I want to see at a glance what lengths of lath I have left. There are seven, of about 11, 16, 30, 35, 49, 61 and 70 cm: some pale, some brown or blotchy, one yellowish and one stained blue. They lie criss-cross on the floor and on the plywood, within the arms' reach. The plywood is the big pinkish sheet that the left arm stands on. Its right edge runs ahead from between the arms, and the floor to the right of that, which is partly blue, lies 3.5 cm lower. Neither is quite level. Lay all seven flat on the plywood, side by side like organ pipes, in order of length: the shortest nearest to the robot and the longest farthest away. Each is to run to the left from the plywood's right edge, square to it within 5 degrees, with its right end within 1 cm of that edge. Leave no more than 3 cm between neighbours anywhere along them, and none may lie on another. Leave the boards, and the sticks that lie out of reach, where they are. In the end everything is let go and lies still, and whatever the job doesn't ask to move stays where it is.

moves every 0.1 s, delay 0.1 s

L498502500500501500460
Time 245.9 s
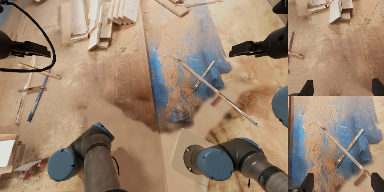C569 R584592322500589546600501499087 L402590321499588547600501500087

L495504501499502501460
L482517502497506503462
L471527504495510506477
L454543506493517508492
L445551507492520510500
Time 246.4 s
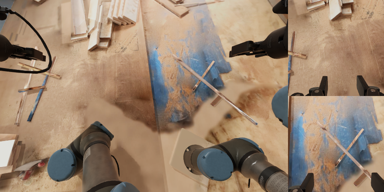C569 R584592322500589546600501499087 L393598322499591542599507488048

L436559508491523510500
L436559508490524510500
L435560508490525509500
L436560508490525508500
L435561508490525507500
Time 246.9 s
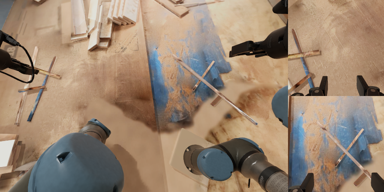C569 R584592322500589546600501499087 L361628326499596527583516447048

L435560508490525507500
L435559508490525506500
L435559508490525505500
L435559508490526504500
L435559508490526504500
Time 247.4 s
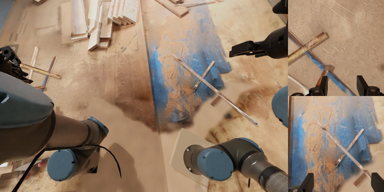C569 R584592322500589546600501499087 L334652329498599514557512419048

L436558508490526503500
L438557508490525502500
L448547506492520501500
L459538505494516501500
L476521502496509501500
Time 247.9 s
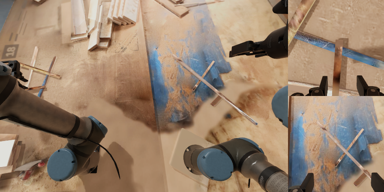C569 R584592322500589546600501499087 L308676332498600500523500403048

L486512501498505500500
L495503500
L498502500
hold
hold
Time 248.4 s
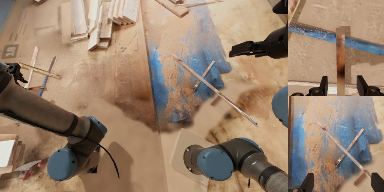C569 R584592322500589546600501499087 L306678332498600499521499402048

L500502500
L500505500
L500514500
L501522500
L501527500
L501527500
L500520500
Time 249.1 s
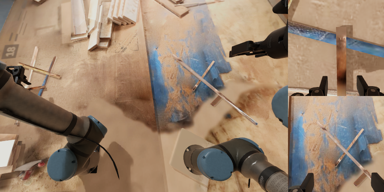C569 R584592322500589546600501499087 L306687333498600499521499402048

L500513500
L500504500500501500460
L501502500500501500460
L501499500500500500460
L500497500500500500469
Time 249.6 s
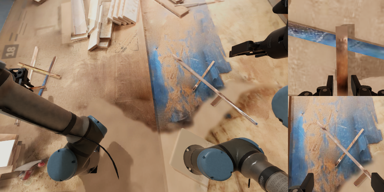C569 R584592322500589546600501499087 L306690332498600499520499402016

L500497500500500501483
L500497500500500501484
L500498501500500501484
hold
L500496501
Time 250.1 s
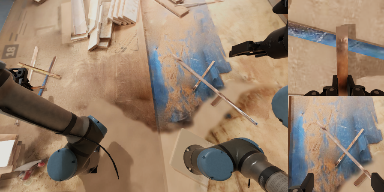C569 R584592322500589546600501499087 L306689332497600499520499402016

L500493500
L503479500
L507468500
L524462499
L540465497
L564478494500501499490
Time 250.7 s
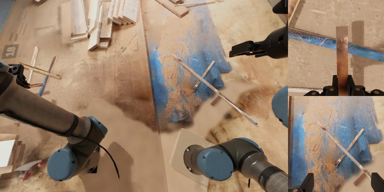C569 R584592322500589546600501499087 L316676332497600499520499402016

L576489493
L586498493500502499490
L586498494
L588499493
L588500492500501499490
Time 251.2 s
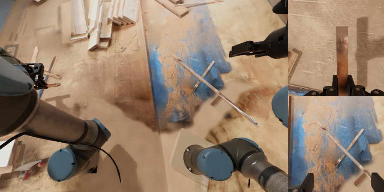C569 R584592322500589546600501499087 L351674329498600499518499402016

L587500492
L587499493501502499490
L588499493
L588499493500502500490
L588500492500502499490
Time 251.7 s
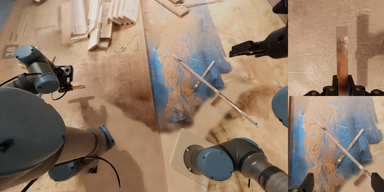C569 R584592322500589546600501499087 L391674326499600499516500401016

L587500492
L588500492
L588500492500501500490
L588500491
L587500491500502499490
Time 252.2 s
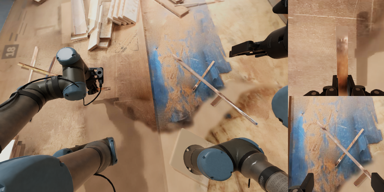C569 R584592322500589546600501499087 L431674323500600500514500401016

L587500492
L588501493
L588504493500501500490
L586508493500502499490
L574515493
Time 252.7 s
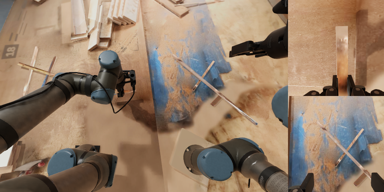C569 R584592322500589546600501499087 L470675320501600500512500401016

L563519494
L540519497
L524516498
L508510500
L504505500
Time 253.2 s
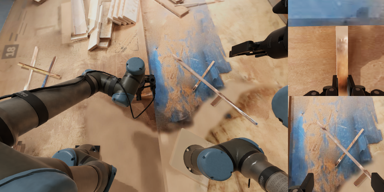C569 R584592322500589546600501499087 L488682318502600500511499401016

hold
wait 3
L500501500
L499502501
L499506501
L499511500
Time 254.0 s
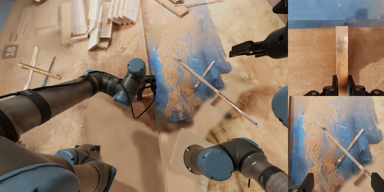C569 R584592322500589546600501499087 L488684319502600500511500401016

L499513500
L499513500
L499509500
L499506499
L499503499500501500514
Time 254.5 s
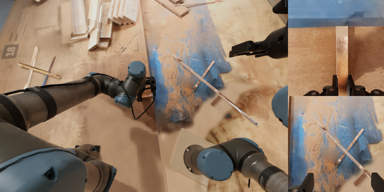C569 R584592322500589546600501499087 L488688319502600500511500401016

L499502500500501500507
L499501500500500500507
hold
hold
hold
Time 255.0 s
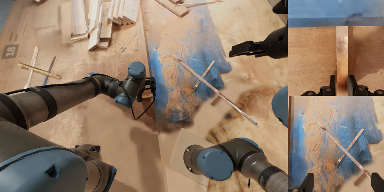C569 R584592322500589546600501499087 L488688319502600500511500401023

hold
L500497500
L500494500
L498483501
L496475501
L482473506501502500529
L470477510501503500529
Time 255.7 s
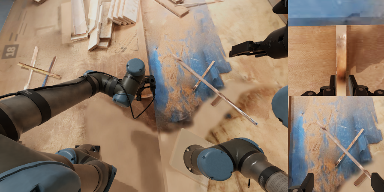C569 R584592322500589546600501499087 L484680320502600500509500400030

L446487517501504500528
L433494520500504500516
L419500523500505501500
L418499524500505501500
L416499524501506501500
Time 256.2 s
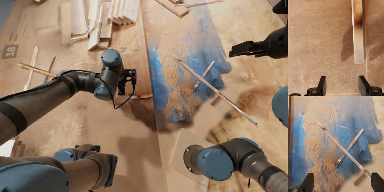C569 R584592322500589546600501499087 L456678328501600500503500400052

L416499525501506500500
L416499525501506500500
L416500525500505500500
L416500526500505501500
L416500526500506501500
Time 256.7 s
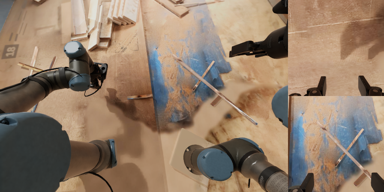C569 R584592322500589546600501499087 L417678339501600500494500400052

L416499526500506501500
L415500525500506500500
L416500525500505500500
L415500525500506500500
L416500525500506501500
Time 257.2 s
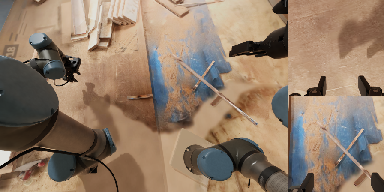C569 R584592322500589546600501499087 L379677350500600501485501401052

L416501525500506500500
L416501525501505500500
L416500525501505500500
L416500525500506501500
L416500525500506501500
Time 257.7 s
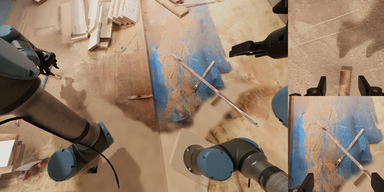C569 R584592322500589546600501499087 L341677361499600501476501403052

L418501524500506501500
L422501522500505500500
L438501518500504500500
L452501514
L475501508500502500500
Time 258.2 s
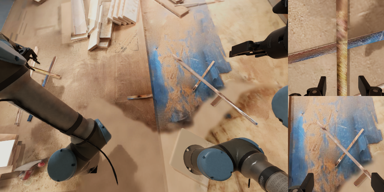C569 R584592322500589546600501499087 L309678369498600501469501405052

L487500504
L498500501
hold
hold
hold
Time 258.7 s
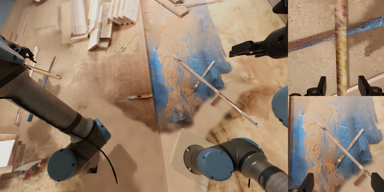C569 R584592322500589546600501499087 L305678370499600501468501405052

L500503500
L500505500
L500515500
L500523500
L500529500
L500529500
L501521499
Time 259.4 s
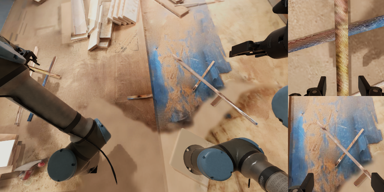C569 R584592322500589546600501499087 L305687371499600501468501405052

L501513499
L500504500500499500460
L500502500500499500460
L500499500500499500460
L500497500500500500464
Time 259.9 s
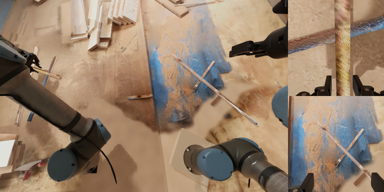C569 R584592322500589546600501499087 L306690370499600501468501405021

L500497500500500500478
L500497500500500500478
L499497501500500500478
L499497501
L499497501
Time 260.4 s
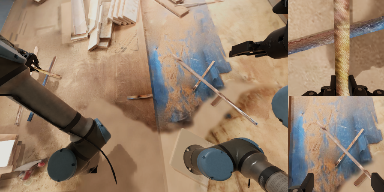C569 R584592322500589546600501499087 L305689370499600501469501405021

hold
L500496500
L500492500
L504479499
L507467499
L524462495500498500490
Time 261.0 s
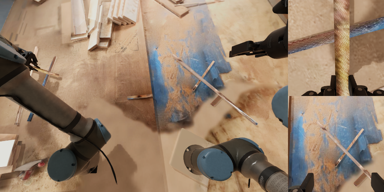C569 R584592322500589546600501499087 L307683370499600501469501405021

L540465492500497500490
L563478485500495500490
L575488483500494500490
L584497481500494500490
L585498481500494499490
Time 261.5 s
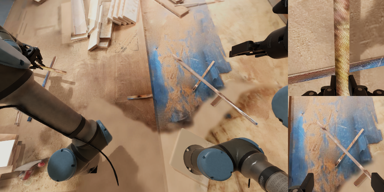C569 R584592322500589546600501499087 L333674364499600501476501403021

L586499480500494499490
L586499480500493499490
L586499480500493500490
L585500480500493500490
L585500480500494500490
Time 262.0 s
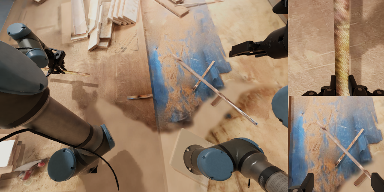C569 R584592322500589546600501499087 L373674355500600501486501401021

L586500481500494499490
L586499480500494499490
L586499480500493499490
L586500480500493500490
L586500480500494500490
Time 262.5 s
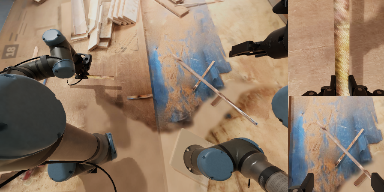C569 R584592322500589546600501499087 L411674346501600501497501400021

L586501480500494500490
L585500480500494499490
L583506481500493499490
L581510481500494499490
L566518484499495500490
